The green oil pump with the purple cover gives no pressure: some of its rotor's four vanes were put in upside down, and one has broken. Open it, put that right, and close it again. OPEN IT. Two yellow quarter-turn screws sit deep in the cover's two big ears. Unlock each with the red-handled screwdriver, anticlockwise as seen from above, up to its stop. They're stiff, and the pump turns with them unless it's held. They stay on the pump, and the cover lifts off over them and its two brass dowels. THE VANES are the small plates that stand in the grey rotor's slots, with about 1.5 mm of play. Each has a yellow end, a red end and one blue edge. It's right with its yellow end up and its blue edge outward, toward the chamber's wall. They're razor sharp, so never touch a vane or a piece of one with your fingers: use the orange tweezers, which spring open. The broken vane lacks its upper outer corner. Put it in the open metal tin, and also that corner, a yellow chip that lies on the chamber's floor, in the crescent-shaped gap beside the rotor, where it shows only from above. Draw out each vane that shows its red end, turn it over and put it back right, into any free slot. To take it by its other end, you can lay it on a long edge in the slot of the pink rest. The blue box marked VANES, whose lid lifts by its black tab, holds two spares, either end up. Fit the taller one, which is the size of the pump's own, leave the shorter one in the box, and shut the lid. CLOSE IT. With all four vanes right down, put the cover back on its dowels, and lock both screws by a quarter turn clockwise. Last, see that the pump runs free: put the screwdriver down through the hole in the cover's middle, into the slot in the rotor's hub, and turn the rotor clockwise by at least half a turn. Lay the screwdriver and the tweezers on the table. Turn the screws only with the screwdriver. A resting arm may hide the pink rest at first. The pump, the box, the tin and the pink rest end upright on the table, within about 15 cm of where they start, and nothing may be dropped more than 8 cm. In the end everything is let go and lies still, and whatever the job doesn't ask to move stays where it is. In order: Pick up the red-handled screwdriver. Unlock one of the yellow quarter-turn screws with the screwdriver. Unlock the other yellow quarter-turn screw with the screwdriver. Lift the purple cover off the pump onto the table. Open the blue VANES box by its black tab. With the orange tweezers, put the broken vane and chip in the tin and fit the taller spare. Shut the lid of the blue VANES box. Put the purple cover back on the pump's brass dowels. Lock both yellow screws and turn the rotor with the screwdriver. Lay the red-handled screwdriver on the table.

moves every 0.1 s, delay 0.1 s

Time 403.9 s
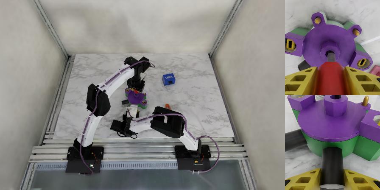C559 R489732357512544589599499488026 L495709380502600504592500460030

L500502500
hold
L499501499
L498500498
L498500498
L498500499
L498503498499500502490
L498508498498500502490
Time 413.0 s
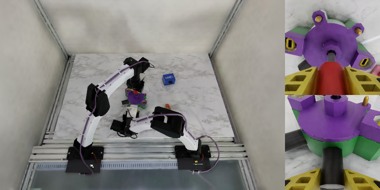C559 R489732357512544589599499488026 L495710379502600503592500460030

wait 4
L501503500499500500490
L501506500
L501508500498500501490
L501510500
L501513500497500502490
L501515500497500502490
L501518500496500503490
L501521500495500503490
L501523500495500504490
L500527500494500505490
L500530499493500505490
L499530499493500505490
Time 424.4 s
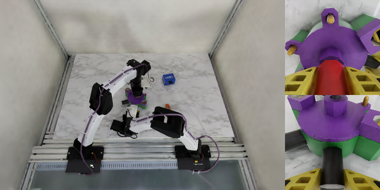C559 R489732357512544589599499488026 L494718379499600498508498400030

L500500501501560499490
L500500501501561499490
L500500501501545500490
L500500501501529500490
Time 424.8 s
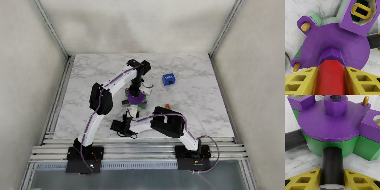C559 R489732357512544589599499488026 L494717378499600497457497410030

L500500501502516500490
L500500502502509500490
L500500502502506500490
L500500502502504500490
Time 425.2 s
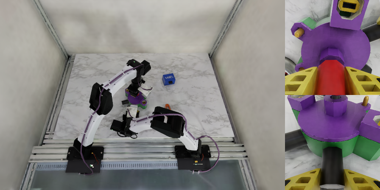C559 R489732357512544589599499488026 L494717378499600497447497415030

L500500501502503500490
hold
hold
hold
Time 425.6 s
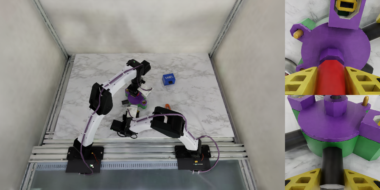C559 R489732357512544589599499488026 L494718378500600497444498417030

hold
L500500502501494500490
L500500502501489500490
L500492502501489500490
L500483501502491499490
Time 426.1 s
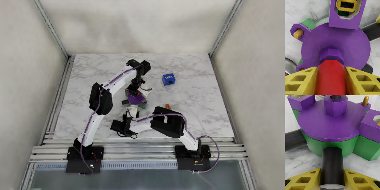C559 R489732357512544589599499488026 L494718378500600497447498415030

L500474501504493497490
L500466501506494496490
L500462501507495495490
L501456501508495494490
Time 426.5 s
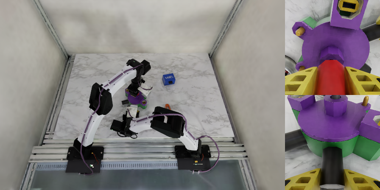C559 R489732357512544589599499488026 L494717378500600498449498414030

L500453502509495493490
L500455501508495494490
R500500500500500500527 L500459501508495494490
R500500500500500500527 L501463502507496494490
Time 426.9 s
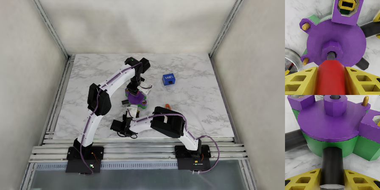C559 R489732357512544589599499488029 L494711378502600501449502414030

R500492495500500500523 L501454502510496492490
R497483491 L502444502512496489490
R496471486501500503500 L502431506516494486490
R492460482502500506500 L502425510518492484490
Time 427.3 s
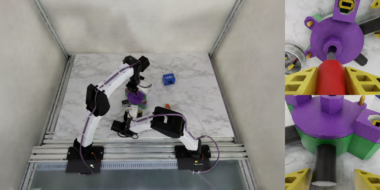C559 R492732355515545588599490488051 L494704378506600506449509414030

R488446481503501509500 L503439516515488486490
R489437482504502511500 L502455522511485487490
R492443487504502511500 L500470520507486490490
R497444487503502509500 L496483524505482491490
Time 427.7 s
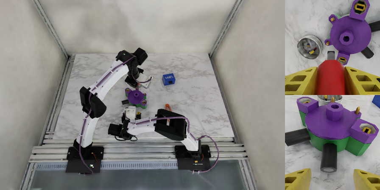C559 R489721349513545588599492490051 L495690383516597520457525413030

R498444487503502507500 L496491528503480491490
R497453490503502508500 L498495524503482492490
R497455491503502508500 L498497530503480491490
R499458492503502508500 L498499535504477490490
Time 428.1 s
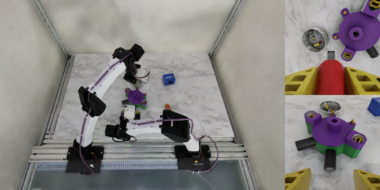C559 R489712346513545588599491490051 L493689387516596522469527409030

R498464495503502508500 L496501541504473488490
R497470496504502509500 L494502544504471487490
R498476498504502509500 L493499542507472485490
R497478499504501509500 L493497540510473483490
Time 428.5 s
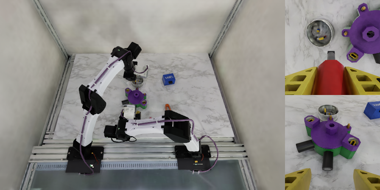C559 R489708344515545588599490489051 L490693396517595527492528404030

R495478500504501510500 L492498537512473482490
R494479500504501510500 L490484537516473479490
R494480500503501509500 L490467540521472476490
R496484500503500506500 L489460542523472475490
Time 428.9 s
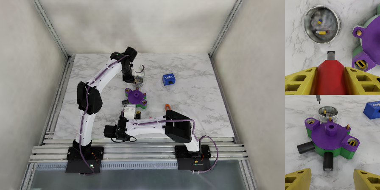C559 R488705344513545588599495488051 L484705402516594530515528405030

R499492501502500503500 L488461540523473475490
R500498501 L487466537521474475490
L485469533521474475490
R500503500 L483468532521474475490
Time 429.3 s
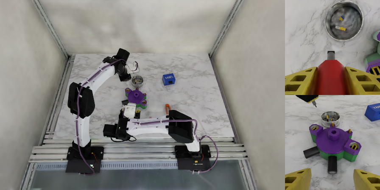C559 R488702344512544589599499488051 L478706407520587544540534415030

R500503500 L481465531522475474490
R500503500 L481462531524475473490
R500503500 L479463528524475473490
R500503500 L478464526525476472490
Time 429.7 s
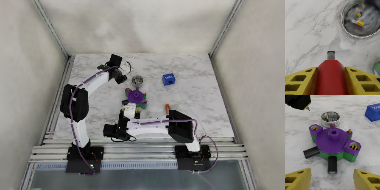C559 R488702344512544589599499488051 L470711409521581555562533429030

R500503500 L478466523525477472490
R500503500 L476468522526477472490
R500503500 L476470519527478471490
R500503500 L476470517528478471490
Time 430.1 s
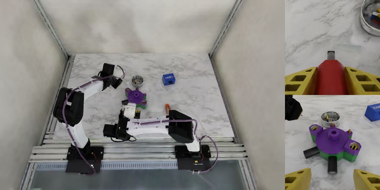C559 R488702344512544589599499488051 L461718407520572566580527446030

R500502500 L475469515528479470490
R500502500 L474466514530479470490
R500502500 L474465511531480470490
R500502500 L474464508532481470490
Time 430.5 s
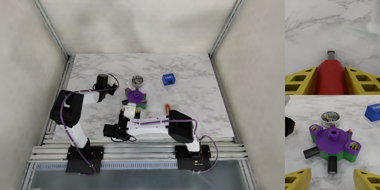C559 R488702344512544589599499488051 L451728402518562576592516465030

R500502500 L483456514529486476490
R500502500 L490462519527490480490
R500502500 L496471522523493484490
R500502500 L496487516519495487490
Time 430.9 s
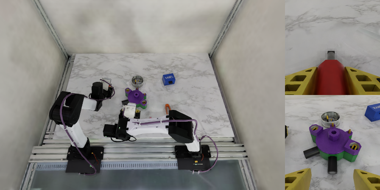C559 R488702344512544589599499488051 L447727402516548586597507478030

R500502500 L496487512515496490490
R500502500 L498482514515497491490
R500502500 L499483514513497492490
R500502500 L499487513512498492490
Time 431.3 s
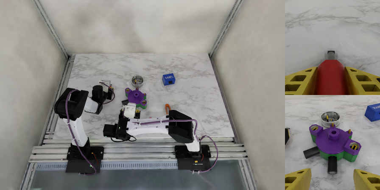C559 R488702344512544589599499488051 L446731402516544588598505479030

L499488511510498493490
L498490509508498493490
L498493507507498494490
L498495507506498494490
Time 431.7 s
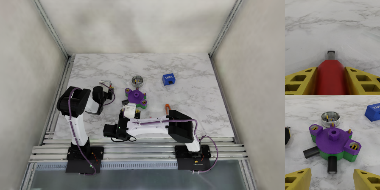C559 R488702344512544589599499488051 L446732403516540590598505480030

L498498506505498494490
L498499505504498494490
L498499504503498495490
L498499504502498495490
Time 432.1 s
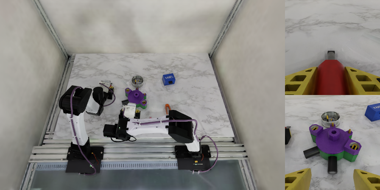C559 R488702344512544589599499488051 L446732404517537591598505480030

L498498503502498495490
L498498503502498495490
L498498503501498495490
L498498503501499495490
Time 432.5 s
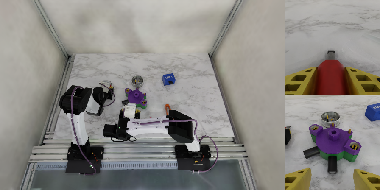C559 R488702344512544589599499488051 L446732404517536592598504481030

L497498503501499496490
L498498503501499497490
L499498502
L500498502
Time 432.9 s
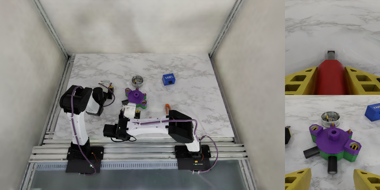C559 R488702344512544589599499488051 L446732405517536592598501482030

L500498502
L500498501
L500498501
L500498501
L500498501
L500498501
L500498501
L500498501
L500498501
L500498501
L501498501
L501498501
L501498501
L501498501
L501498501
L501499501501500500531
L501498501501500500531
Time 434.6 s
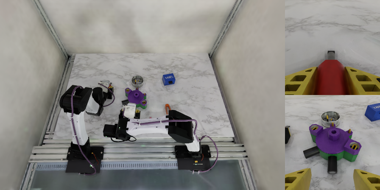C559 R488702344512544589599499488051 L445732405517536592598500482033

L501498501501500500527
hold
hold
hold
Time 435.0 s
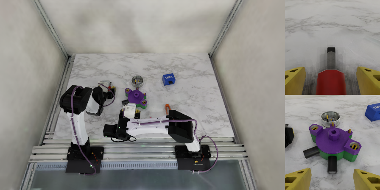C559 R488702344512544589599499488051 L445732405517535592598500482060

hold
L500491496
L499483492
L498468486
L497454480
L496446480
L497451482
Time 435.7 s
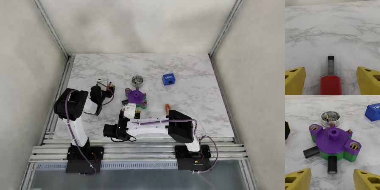C559 R488702344512544589599499488051 L445717403517530594598500482060

L497469482494500501500
L497482484492500502500
L498495488492500502500
L498498492494500501500
